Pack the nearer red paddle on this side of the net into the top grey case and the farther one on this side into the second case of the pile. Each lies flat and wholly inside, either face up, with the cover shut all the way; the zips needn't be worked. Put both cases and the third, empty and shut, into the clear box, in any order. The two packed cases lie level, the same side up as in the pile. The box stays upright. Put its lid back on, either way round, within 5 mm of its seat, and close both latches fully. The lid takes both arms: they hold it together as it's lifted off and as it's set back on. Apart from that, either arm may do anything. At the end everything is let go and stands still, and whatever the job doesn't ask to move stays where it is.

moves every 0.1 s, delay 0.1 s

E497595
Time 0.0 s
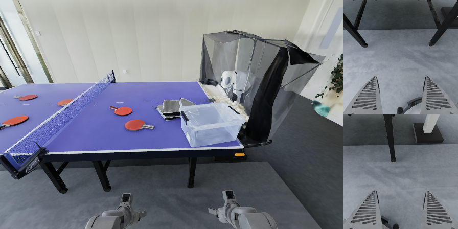C530 R570713349502586551600498499119e554608231 L448714347501588548600498501119e439608229 E500532

E500593
E500553
E499511
hold
hold
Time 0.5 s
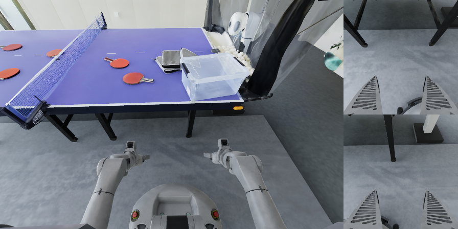C549 R570711349502586551600498500119e554607231 L448713347501588548600498502119e439606229 E500548

R502493503500501501500 L504494501500500499500
R504487505 L507488503500500497500
R506474511500503504500 L515475505500499495500
R508464515499504506500 L519467507499499493500
R509458518500504506494 L523462509499499492494
R509457519500504506494 L522460511500499492494
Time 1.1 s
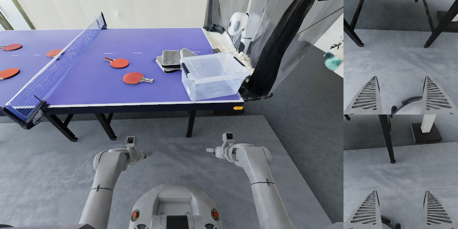C549 R573701353500587550600503495118e556607235 L453703348507588547600491502117e440607229 E500548

R510458519500505506494 L524459511500499492495
R509457520500505506500 L523460510500499492500
R508456518500504506495 L524460510500499491495
R507473512499502503500e556499513 L515475507500499495500
R516468510498503502500e563496518 L514474507500499496500
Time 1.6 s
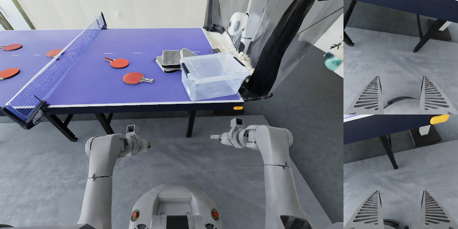C549 R574683361494586550598513489107e561607246 L464685353518586547597478504107e443607234 E500548

R522458514498505504500e561492525 L518467508499499494500
R524448519498506505500e556488531 L518457509499499493500e453492519
R525442522498506506494e549485536 L519450509499499492494e461492522
R526438523499507506494e543483538 L521445510499499491494e472493524
R526438525499507506494e579467522 L522442512499498490495e483495526
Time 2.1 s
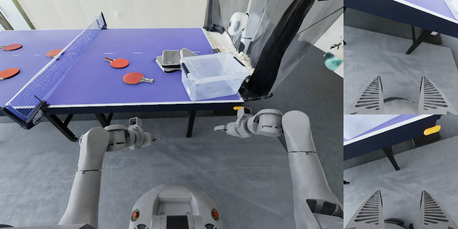C549 R578669366490587548596520483101e581603253 L473673356526584547595468505102e433605239 E500548

R524442524499507506500e599450511 L523443513499498490500e492497524
R532448520498508504500e590445510 L523446514499498491495e414457539
R537450519498508502500e566447514 L519453514499498492500
R532453521500507502494 L507462509497497494500e403431544
R522456520500505503494 L502463509497496495500e432437540
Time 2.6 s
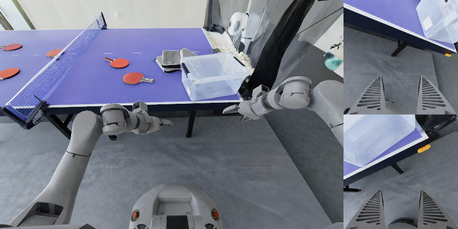C549 R585644376484587547591531473095e612585262 L490650360541579547587451505094e414596252 E500548

R517459528499507502494e527455523 L502464514498501498495e462450541
R521458540499510500500e525448531 L513465514497509497495
R526452551502514497500 L519468514494516498500
R524450556503515496500 L524471512492522500500e507453570
R520450554504515496494 L524464519493524500496e517444578
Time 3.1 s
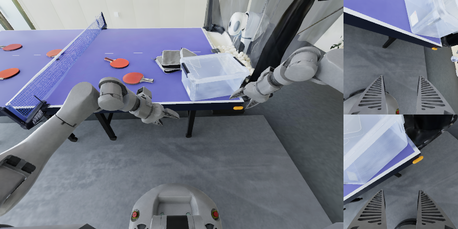C549 R591632388490589544586530458088e621565275 L499637360552580529584446499089e400573275 E500548

R520444556506515495494 L525455525494523499500
R518442556507515495494 L530448527494519499494
R516440557508516495500e492445536 L534445527494515500500
R515436562511517493493 L532440535499504502493e541430545
R515433568514519492495 L530436541503495503495
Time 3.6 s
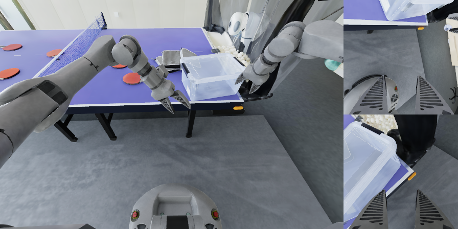C549 R600619408511588546575523438077e620544290 L513621367557582497581444481080e415547308 E500548

R516445562516517494495 L524443547508485503493
R518456556518514495500 L519455548511479504500
R519479542516508498500 L515469548515478505500
R516493531513504501500e499501501 L513475552518478505500
R513499518509502502500e502498498 L517484550519483503500
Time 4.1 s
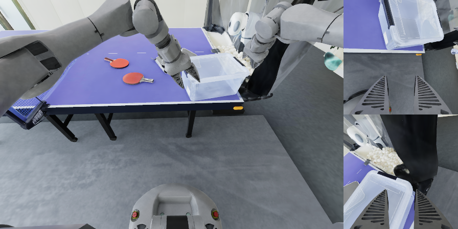C549 R609600434529572563561537430070e613535301 L523601390547584526588452497071e421528314 E500548

R508494513506501501500 L520490550519487503500
R503496506503501501500 L522498540516491502500e524495509
R502500501 L521502531513495501500e523492507
R499502500 L513493525510497500500
R498503499 L508495516506498500500
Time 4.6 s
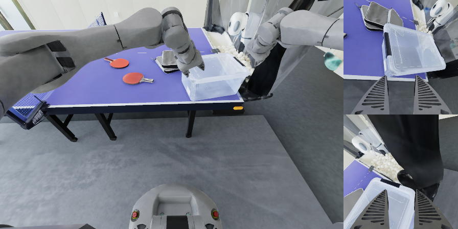C549 R613598439529568568559543432070e613535301 L530599412535575556590457501071e429527317 E500548

R498503499e501493500 L504498506
R498502499e500493500 L502499501e503493501
R498493503 L501500500e502493500
R499498501 L501496501
R501503499 L501497500
